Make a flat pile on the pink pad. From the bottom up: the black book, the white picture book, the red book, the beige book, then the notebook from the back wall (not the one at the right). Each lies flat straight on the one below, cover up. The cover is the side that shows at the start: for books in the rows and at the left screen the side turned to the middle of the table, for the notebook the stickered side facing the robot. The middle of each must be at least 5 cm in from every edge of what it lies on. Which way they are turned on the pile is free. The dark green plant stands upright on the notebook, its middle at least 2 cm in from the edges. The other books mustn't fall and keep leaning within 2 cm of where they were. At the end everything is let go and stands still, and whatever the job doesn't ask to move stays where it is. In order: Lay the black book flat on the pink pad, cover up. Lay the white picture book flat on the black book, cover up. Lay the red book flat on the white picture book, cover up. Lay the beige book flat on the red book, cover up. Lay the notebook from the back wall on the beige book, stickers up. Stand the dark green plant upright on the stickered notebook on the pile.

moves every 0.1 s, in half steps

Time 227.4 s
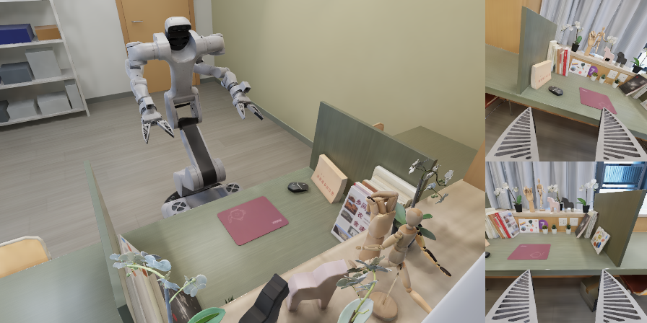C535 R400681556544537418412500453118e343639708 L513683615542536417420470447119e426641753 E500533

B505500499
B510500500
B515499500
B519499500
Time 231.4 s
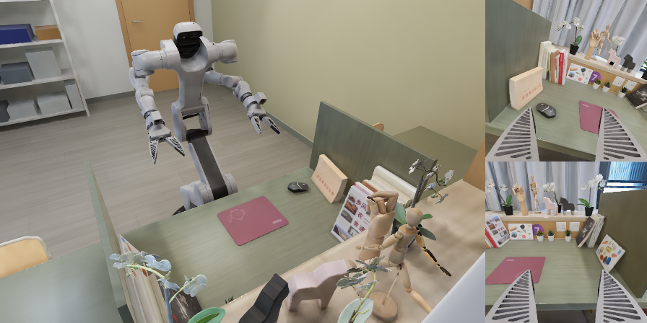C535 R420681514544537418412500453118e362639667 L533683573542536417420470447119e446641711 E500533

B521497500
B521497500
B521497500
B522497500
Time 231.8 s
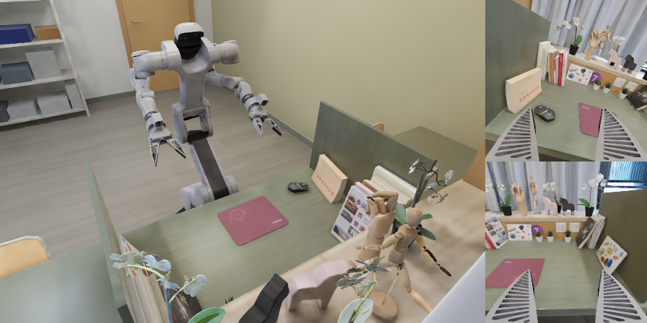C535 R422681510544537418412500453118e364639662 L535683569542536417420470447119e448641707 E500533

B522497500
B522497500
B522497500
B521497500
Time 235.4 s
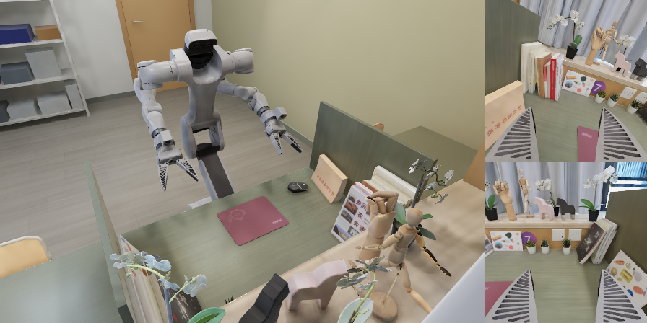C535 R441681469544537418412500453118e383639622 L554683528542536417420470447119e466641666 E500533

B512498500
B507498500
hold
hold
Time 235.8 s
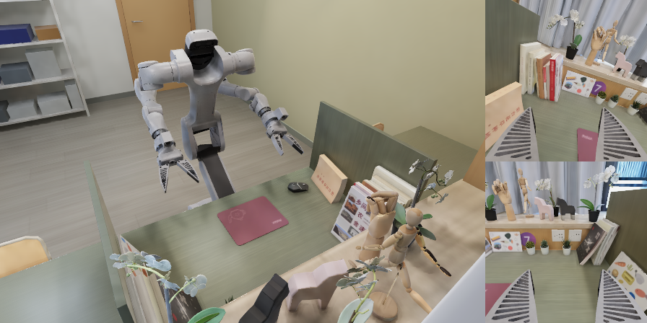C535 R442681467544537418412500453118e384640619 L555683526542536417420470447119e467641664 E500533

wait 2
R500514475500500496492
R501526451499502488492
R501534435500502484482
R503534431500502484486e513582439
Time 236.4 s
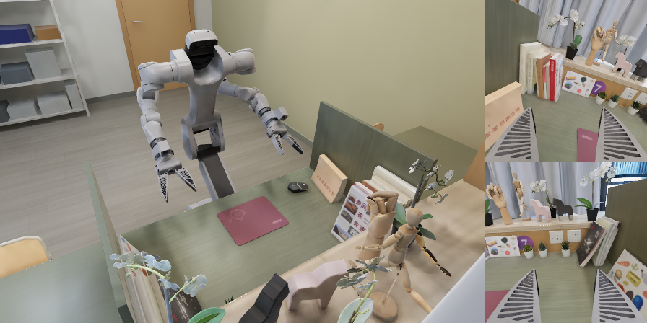C535 R442687458546533418412507454100e387651612 L554683526542536417420470447119e467641664 E500533

R502532433500502487494e508572438
R502532433499500488487
R505532432499500486487
R505530432499502486493
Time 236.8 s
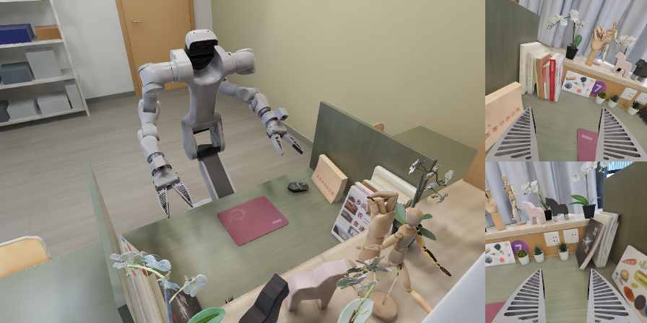C535 R442695445548529417412515455082e390663601 L554683526542536417420470447119e467641664 E500533

R503528431499502486487
R504528429498500483486
R504528429498500483493
R502528428499502486487
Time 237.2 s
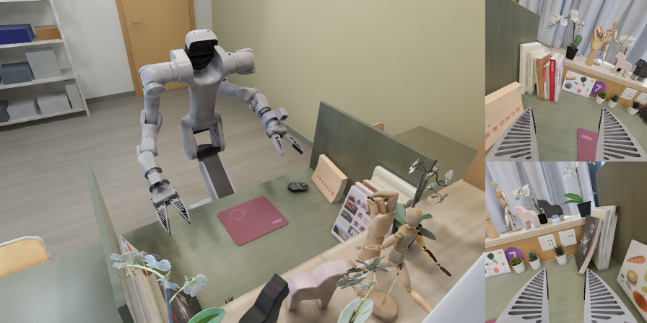C535 R442702432550524417414525455065e394672589 L554683526542536417420470447119e467641664 E500533

R502526428499502486487
R501526430497502485493
R501526430497502485487
R502528428499502486486
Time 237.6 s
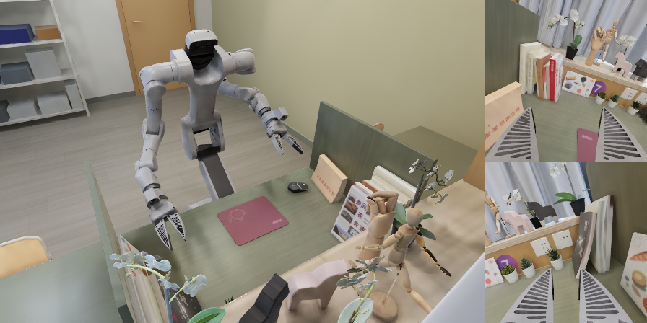C535 R442709420551519416416533456043e399678576 L554683526542536417420470447119e467641664 E500533

R502526428499500486493
R502526428499500486500
R499526429499502486500
R501522435499502486500
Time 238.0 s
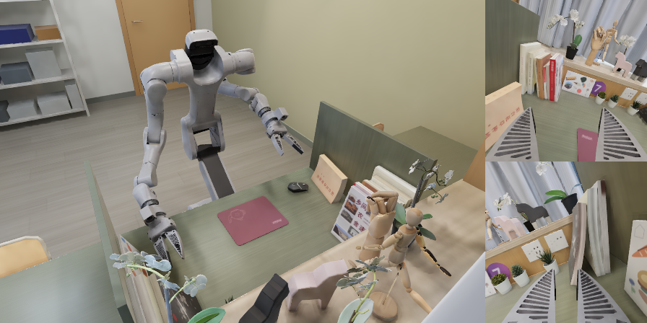C535 R443716407552514416420541457039e403681562 L554683526542536417420470447119e467641664 E500533

R500510454498502490500
R500506462498502492500
R498508465498500492500
R498510465499500493500
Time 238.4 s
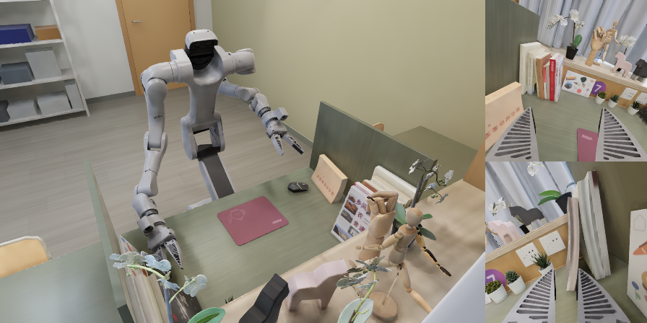C535 R443719400552511416422545457039e406682553 L555683526542536417420470447119e467641664 E500533

R498506470498502495500
R499502477498502495500
R499500481
R497500485499500497500
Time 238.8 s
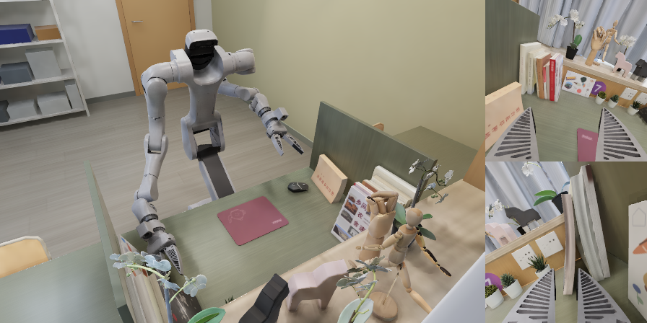C535 R443721396552509415423547458039e408682548 L554683526542536417420470447119e467641664 E500533

R497500485
R496500486499500497500
R498498487
R498500487500500496500
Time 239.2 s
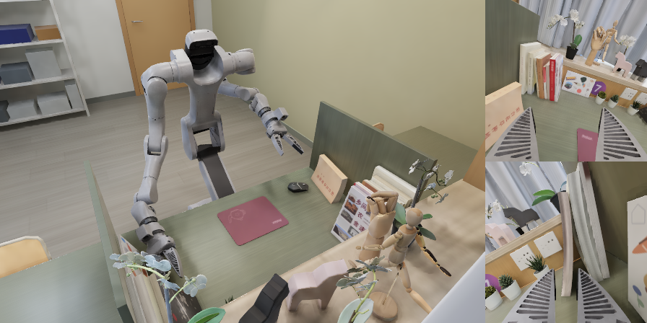C535 R443722394553509415424548457039e408682546 L554683526542536417420470447119e467641664 E500533

R497498489
R497496494
R497494496
R497494496
R497494496
R497494496
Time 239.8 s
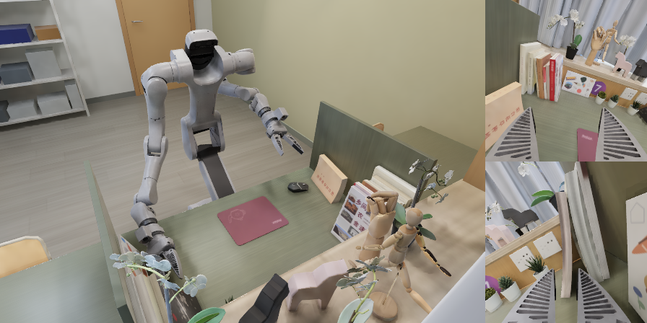C535 R443722393553508415424549457039e409682544 L554683526542536417420470447119e467641664 E500533

R498496499
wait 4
R511502483
R522504467
R529502459
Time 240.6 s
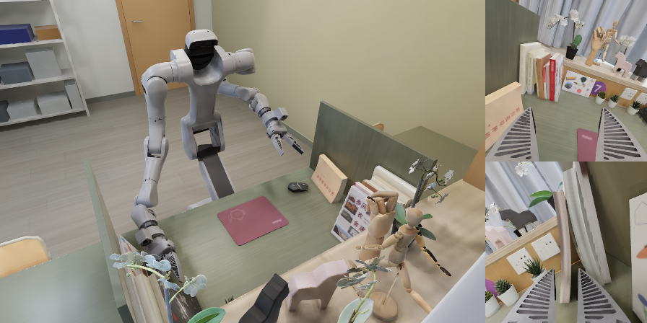C535 R445722389552507415424550458039e410681540 L554683526542536417420470447119e467641664 E500533

R531502460
R528504461
R528504461
R529502463
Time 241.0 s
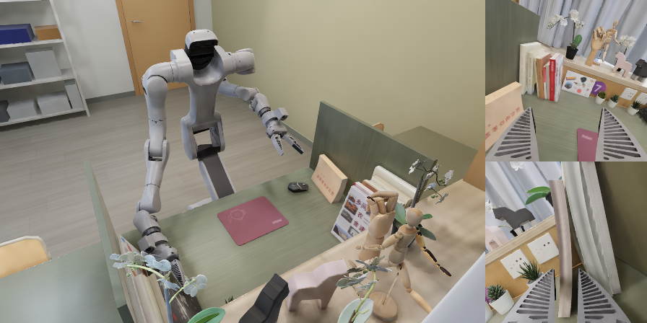C535 R449722382552508415424550458039e413679532 L555683526542536417420470447119e467641664 E500533

R528502465
R519500481499500502460
R513498493499500502460
R507504499499500502477
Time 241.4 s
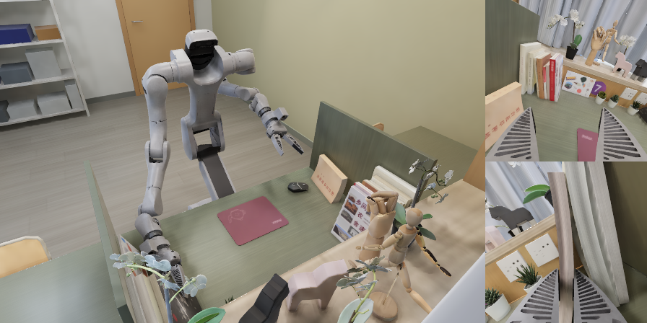C535 R451722378552507415424549458024e415678528 L555683526542536417420470447119e467641664 E500533

R506502501499500502476
R508502502500500500476
R505496525501500503490
R500490546502498505490
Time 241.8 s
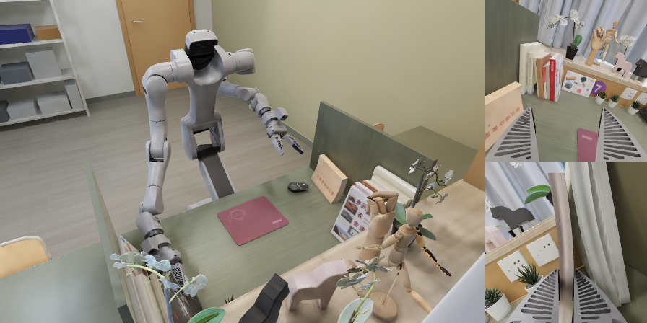C535 R451721380551508415423548458024e415679531 L555683526542536417420470447119e467641664 E500533

R487494566504498502490
R481502574505500498490
R478506566506500497490
R483506566509500491490
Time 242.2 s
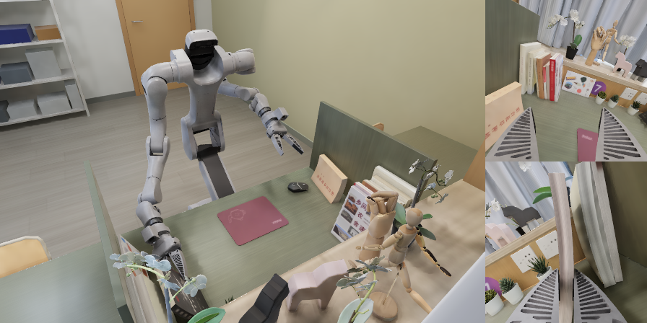C535 R449720393553510416424551459024e411682545 L555683526542536417420470447119e467641664 E500533

R487504570511500488490
R492504562510500490490
R500506555516496483490
R510506553522492476490
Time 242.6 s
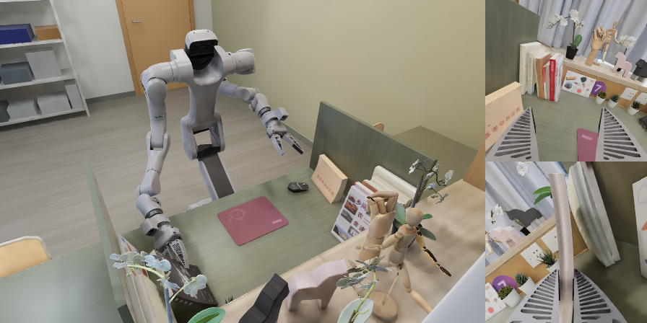C535 R449721405555513418431562463024e409682555 L555683526542536417420470447119e467641664 E500533

R518506551526488473490
R521506545526486473490
R522504539523486474490
R522502539523484474490
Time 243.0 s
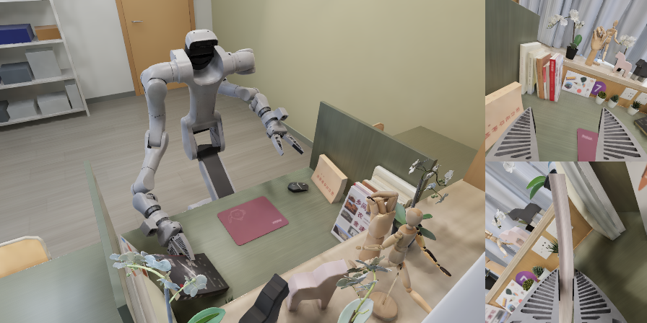C535 R453723414565516426447580470024e406682556 L555683526542536417420470447119e467641664 E500533

R524496536523484478490
R522490527520486484490
R519486519515488485490
R510488507507494490490
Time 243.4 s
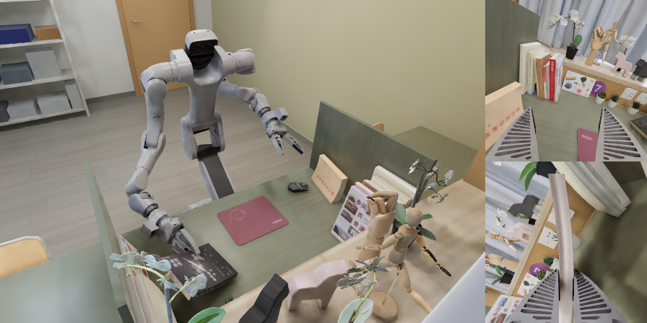C535 R457722420573517434459588477024e403682553 L555683526542536417420470447119e467641664 E500533

R507488504506496492490
R508486506506494492490
R508486506506494492490
R507488504506494494490
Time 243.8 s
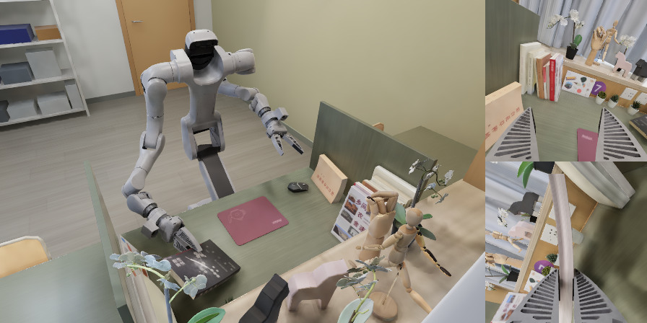C535 R459721421577517438464591480024e403682551 L555683526542536417420470447119e467641664 E500533

R508488502506496494490
R505488503506496494490
R505490503506496494490
R505490503505496496490
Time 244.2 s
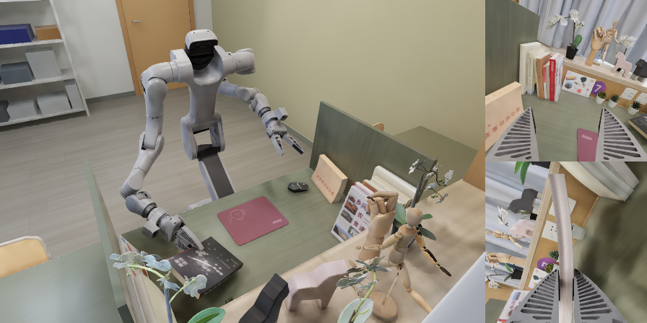C535 R461720423579518441467593483024e402682549 L555683526542536417420470447119e467641664 E500533

R503490499
R499492497
R497492496
R497492496
R497492496
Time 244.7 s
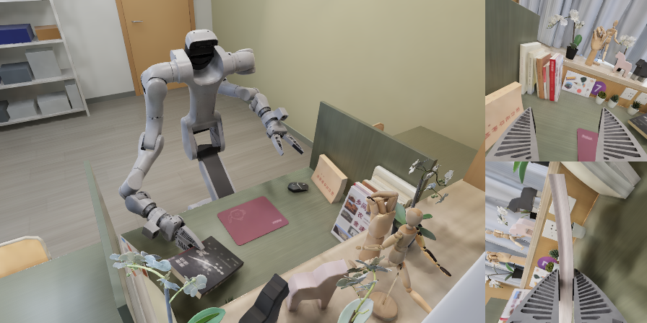C535 R461720423579518442467593483024e402682548 L555683526542536417420470447119e467641664 E500533

R497492496
R499494497
R501496498
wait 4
R515502526504498497490
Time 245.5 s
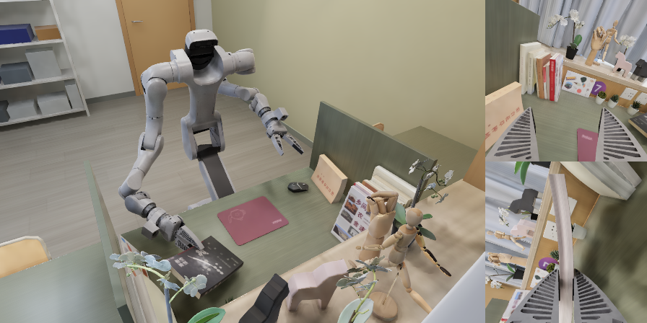C535 R461719423580517442468593483024e402682548 L555683526542536417420470447119e468640665 E500533

R529504552506494497490
R537510570511492497490 Le532494524
R540512574511492497490 Le544492533
R542510575511492497490
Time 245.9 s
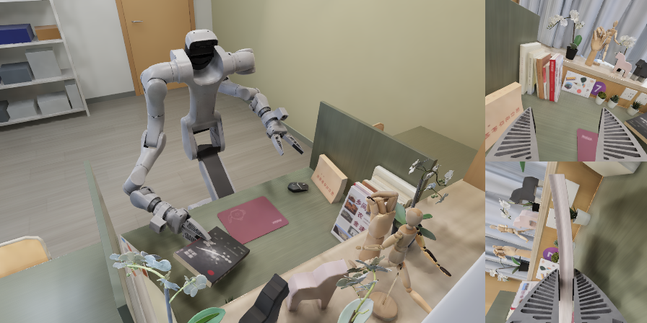C535 R467719434583518446471595487024e404682555 L554683526542536416420470447119e472640668 E500533

R540510574511494497490
R542506575509494496490 Le539492525
R542506575509492496490 Le549490531
R525506550508494498490
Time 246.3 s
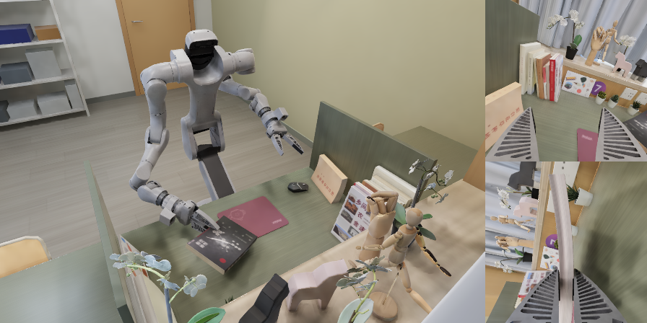C535 R474719447585518451475596491024e405681563 L554683526541536416420470448119e476639670 E500533

R525506550507494499490e488494530
R533504561508494498490e487492541
R535508571510494498490 Le535492519
R520508543507496499490 Le535492519
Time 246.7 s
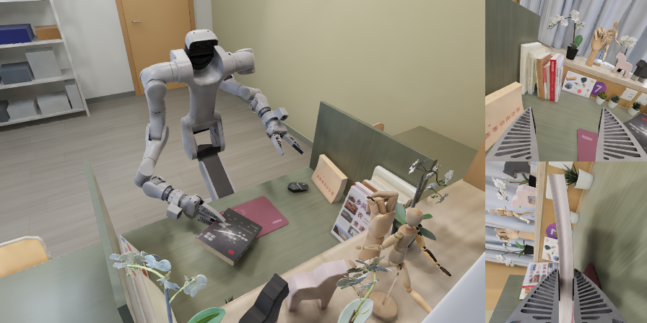C535 R480719457587519455477597495024e404680570 L555683526542536417420470447119e478638672 E500533

R526504548506494497490
R533504561508494498490e486490538
R541502576511492497490e484486546
R519508544506496501490
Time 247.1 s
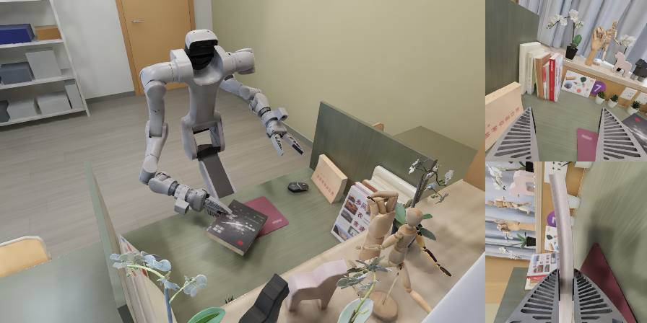C535 R486719468590519460479598499024e403678575 L554683526541536417420470447119e480638673 E500533

R518508542504496500490 Le518496509
R531502557506496497490 Le519496508
R538504573509494496490
R523504546507496499490e481490526
